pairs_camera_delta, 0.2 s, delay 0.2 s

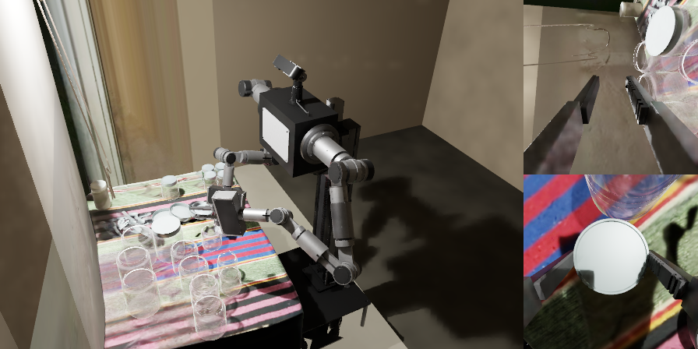R -164 228 1978, -11 96 26, -94 -18 28, 72. L -234 133 1621, -93 -1 38, 19 84 50, 29. Base. Head 0 52. Camera 1335, 0 -83 -56

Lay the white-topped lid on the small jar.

R: position x=-3 y=-64 z=-50 rotation rx=-0.1 ry=-0.2 rz=+0.0 grip=-11 | L: position x=+0 y=+0 z=+0 rotation rx=-0.1 ry=+0.1 rz=+0.0 grip=-2 | base forward=+0 left=+0 turn_left=+0.0
